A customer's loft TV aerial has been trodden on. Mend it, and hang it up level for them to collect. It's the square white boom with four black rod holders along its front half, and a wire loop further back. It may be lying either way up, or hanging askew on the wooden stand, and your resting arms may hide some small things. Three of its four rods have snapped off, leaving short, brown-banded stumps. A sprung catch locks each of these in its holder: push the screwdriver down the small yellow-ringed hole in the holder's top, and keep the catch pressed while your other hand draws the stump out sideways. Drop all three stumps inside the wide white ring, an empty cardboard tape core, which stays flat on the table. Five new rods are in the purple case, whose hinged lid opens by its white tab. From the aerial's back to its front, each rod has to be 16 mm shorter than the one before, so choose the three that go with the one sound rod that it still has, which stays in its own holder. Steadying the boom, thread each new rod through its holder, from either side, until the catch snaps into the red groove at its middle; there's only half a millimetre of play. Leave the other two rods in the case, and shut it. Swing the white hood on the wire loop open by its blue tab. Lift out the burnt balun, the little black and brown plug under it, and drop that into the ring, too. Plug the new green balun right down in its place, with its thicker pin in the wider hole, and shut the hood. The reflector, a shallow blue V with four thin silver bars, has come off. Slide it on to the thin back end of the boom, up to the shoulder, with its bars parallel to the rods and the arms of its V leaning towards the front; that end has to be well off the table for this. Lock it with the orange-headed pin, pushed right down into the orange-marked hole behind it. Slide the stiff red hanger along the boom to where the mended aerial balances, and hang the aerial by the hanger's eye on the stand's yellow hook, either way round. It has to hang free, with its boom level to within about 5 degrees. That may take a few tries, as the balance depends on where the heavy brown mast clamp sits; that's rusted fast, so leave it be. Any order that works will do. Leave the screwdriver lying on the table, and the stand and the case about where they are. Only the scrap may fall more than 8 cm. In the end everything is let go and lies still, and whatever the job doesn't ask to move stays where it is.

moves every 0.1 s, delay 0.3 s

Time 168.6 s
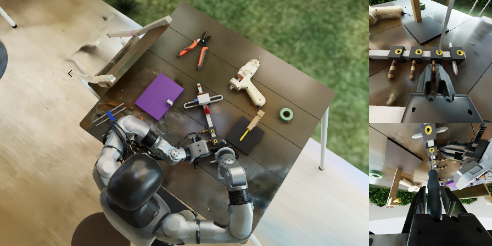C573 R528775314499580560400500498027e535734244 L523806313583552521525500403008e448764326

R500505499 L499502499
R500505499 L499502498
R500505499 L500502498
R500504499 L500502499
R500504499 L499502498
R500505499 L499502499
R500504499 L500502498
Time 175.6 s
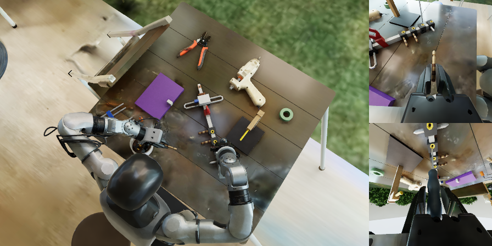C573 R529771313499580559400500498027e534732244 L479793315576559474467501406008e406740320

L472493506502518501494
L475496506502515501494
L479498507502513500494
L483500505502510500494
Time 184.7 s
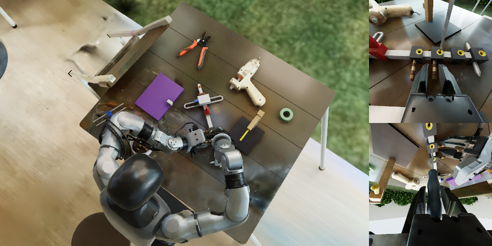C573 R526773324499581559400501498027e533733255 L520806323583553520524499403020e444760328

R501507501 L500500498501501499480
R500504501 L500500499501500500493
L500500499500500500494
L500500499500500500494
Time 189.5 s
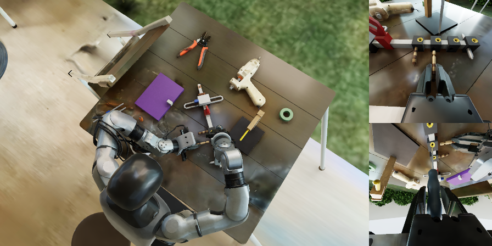C573 R526771324500581559400502498027e532732256 L511807320583552519523499403007e437760329

L499489499
L497479499
L484478497500508502494
L471483494500515503494
L476492493499513503494
L476494487499516503494
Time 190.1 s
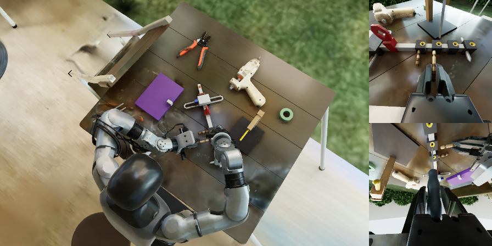C573 R526771324500581559400501498027e532732256 L509801321584552519522501402007e433756330

L471493489499519503494
L473494494501515502494
L473496490500517503494
L469495490500519504494
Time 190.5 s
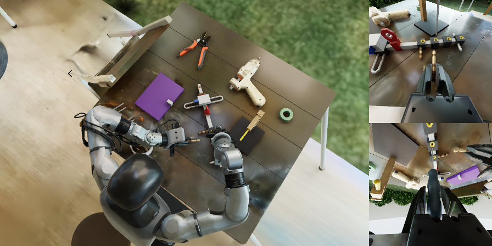C573 R526771324500581559400501498027e532732256 L500798321584554507508501400007e424749330

L473496495500514503494
L472496492499517504494
L468494492499519504494
L474495498500513503494
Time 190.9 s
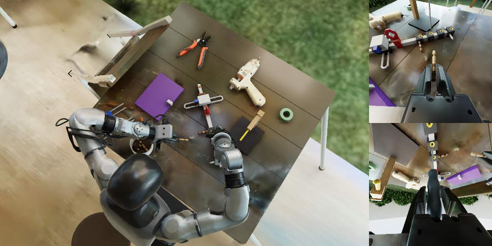C573 R526771324500581559400501498027e532732256 L490795322583556493490503401007e413743325

L474496496500515503494
L469494496500519503494
L463493500501521504494
L463494499500522504494
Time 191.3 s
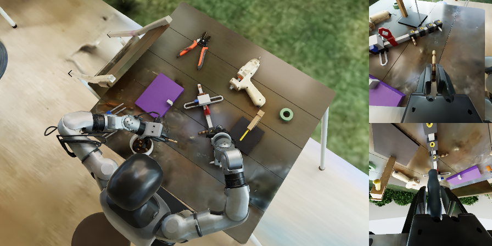C573 R526771324500581559400501498027e532732256 L480793320578559478471502404007e406740320

L465496499500521503494
L469498500501518503494
L476500500500514502494
L481504500500511502494
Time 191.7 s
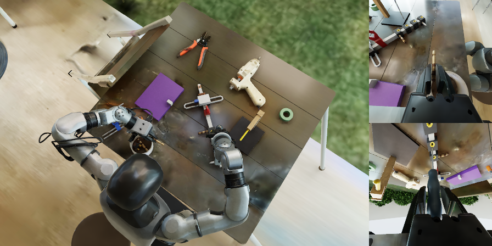C573 R526771324500581559400501498027e532732256 L468790320567562460448502415007e403738317

L485507500499508502494
L488508500499506501494
L490507500499505501494
L492505500499504501494
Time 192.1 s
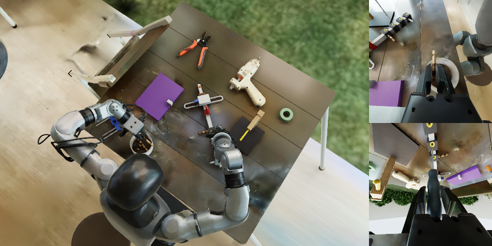C573 R526771324500581559400501498027e532732256 L460790320558565450433502426007e402738316

L492505500499504501494
L492505500499504501494
L492506500499504501494
L495504500
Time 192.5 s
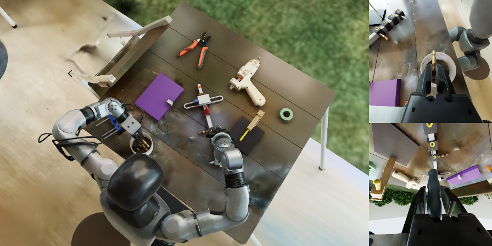C573 R526771324500581559400501498027e532732256 L456792320553565446428501431007e403739318

L497502500
hold
hold
hold
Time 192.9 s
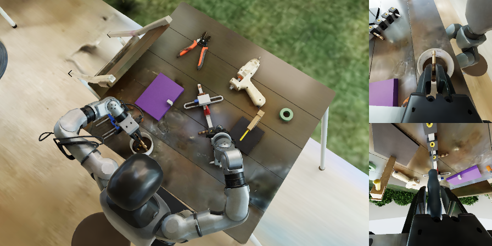C573 R526771324500581559400501498027e532732256 L454794321550566444425501434007e404740318

R496500514 L500501499498499500514
R493500529502500500490 L500500500499499500514
R495501527 L501499500499499500510
R502501516
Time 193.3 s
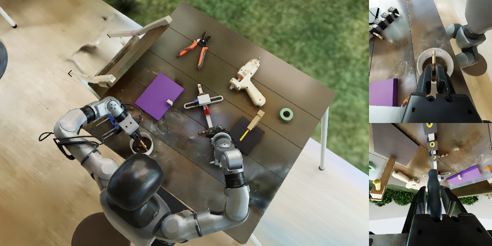C573 R525771325499581559400501498027e532732257 L454794320550566443424501434009e404740318

R502501509
R500501506 L515494503499492498500
R500501503 L530488506499485497500
L528489506499486498500
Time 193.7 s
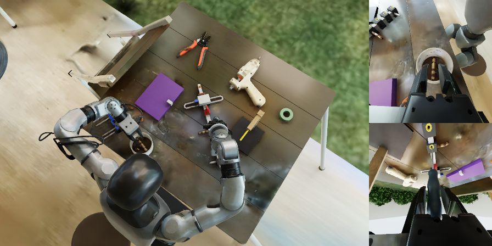C573 R523770333499580560400500498027e529732263 L454794320549566443425500434020e404740318

L529496506499485498500
L535501508499482498500
L528500505499486498500
L528502506499485498500
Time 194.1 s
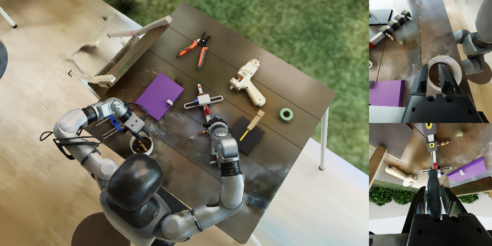C573 R523770333499580560400500498027e529732264 L461792322558565450434501425020e404739318

L533504508499483497500
L527503506499487497500
L528503507499485498500
L533505509499482497500
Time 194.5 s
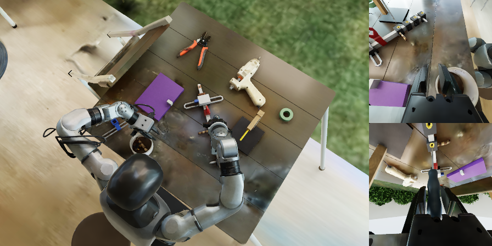C573 R523771334499580560400501498027e529732264 L472793324567563461449501414020e407740320

L527504505499487498500
L527504507500485498500
L533504509500482498500
L527503506499487498500
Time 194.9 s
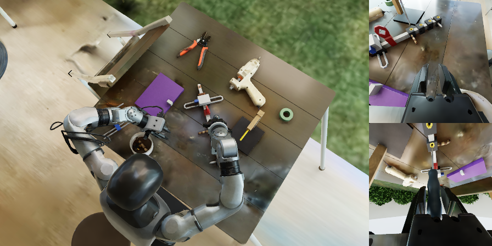C573 R523771334500580560400501498027e529732264 L482795326575561473465501406020e411741324

L527503509499485498500
L532504511500482497500
L527502507500486497500
L524501510500486498500
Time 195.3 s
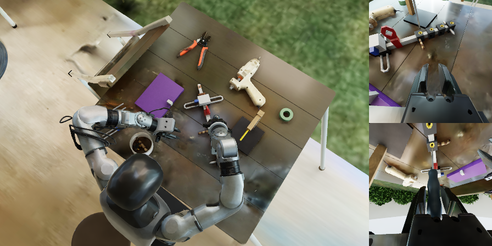C573 R523771334500580560400501498027e529732264 L492797327579559486482501402020e418744327

L525501511501486498500
L527502509500486497500
L516499509501490498500
L514497508501492497500
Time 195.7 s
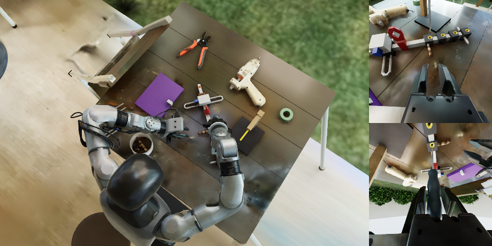C573 R523771334500580560400501498027e529732264 L501800329582558499499500400020e425747330

L515497506501493497500
L516497505501493497500
L514497506501493498500
L512496505501494498500
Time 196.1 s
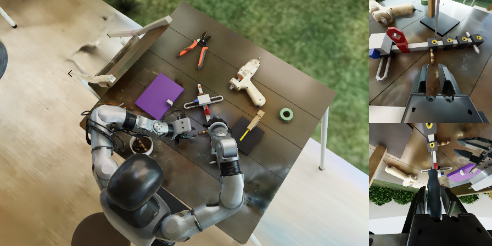C573 R523771334500580560400501498027e529732264 L507802330581557508510500401020e431750331

L511496505501495497500
L511496504501495497500
L511496504500496497500
L509495504500497498500
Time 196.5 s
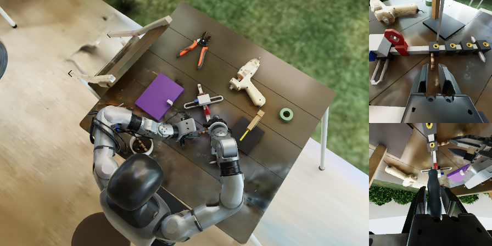C573 R523771334500580560400501498027e529732264 L511803331581557514517500401020e435752331

L506495503
L505495502
L504494501
L504494501
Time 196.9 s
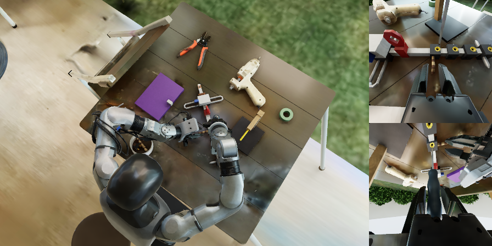C573 R523771334500580560400501498027e529732264 L513803331581556517521499402020e437753331

L503494501
L503494502
L503494501
L503494502
L503494502
L503494502
L503494502
L503494502
L503494502
L503494502e501499500
L503494502e501499500
L503495502e501499500
L502496501e501499500
L501498501
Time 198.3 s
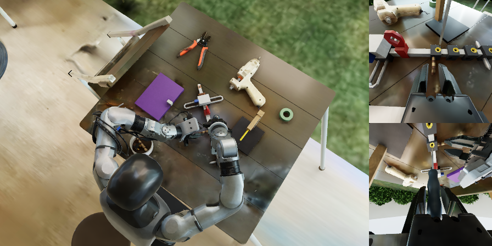C573 R523771334500580560400501498027e529732264 L514803332581556517522499402020e437754331

L501498500
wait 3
R500502501 L506503501501499498500
R500503501 L510508501502499497500
R500504501 L509512501501499497500
R500506500 L506511503502500497500
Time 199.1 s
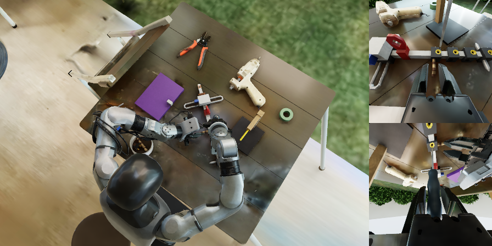C573 R523771334500580560400501498027e529732264 L514802332581555518522499402020e437754330

R500505500 L503508502
R500506500 L501505500
R501508500 L500502498
R501510499 L500502497
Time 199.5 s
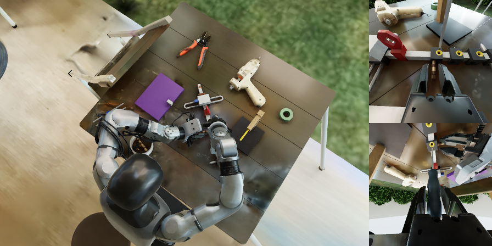C573 R523771334499579561400501498027e529733264 L517806333583552520524499403020e440757330

R501510499 L500502497
R501509500 L500502497500501501480
R502509500 L500502497500501501480
R501506500 L499502498500500501493
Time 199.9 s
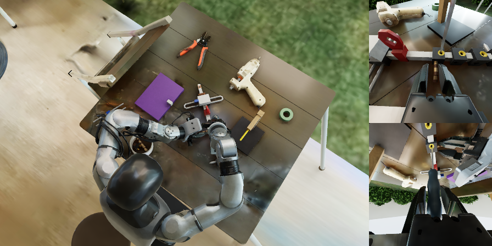C573 R523774334499580561400500498027e529734264 L517806334583551521525500403020e440758329

R501504499 L499502498500501501494
R501502499 L499502498500501501494
R501502499 L499502498
R501502499 L499502498
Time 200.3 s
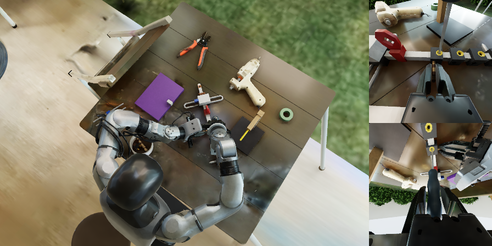C573 R523776334499580561400501498027e529735264 L518806333583552520524500403007e440758329

R501502499 L499502498
R501502499 L499502498
L500502498
L499502498
L499502498
L499502498
L499502498
L499502498
L499502498
L500502498
L500502499
L499502499
R500505500
R500509499
R500512497498500500490
R499513495496500500490
R500512495496500500490
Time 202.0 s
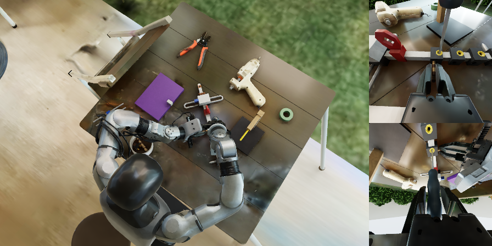C573 R523777334499580561400500498027e530736264 L517806333583552520524500403007e440758329

R499511495496500500490
R499511495496500500490 L494501498
R499511495496500500490 L488501497
R499511495496499500490 L485501495
R499511495496500500490 L485501494
